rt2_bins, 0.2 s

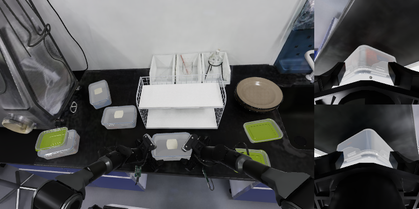R 296 -11 62, 32 52 -79, -85 52 0, 86. L 280 148 53, 39 -46 -80, 77 64 0, 85. Camera 3 5 813, 59 18 -79, 12 -98 -13

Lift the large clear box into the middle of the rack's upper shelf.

0 130 121 127 137 128 131 0 135 115 130 120 123 125 0
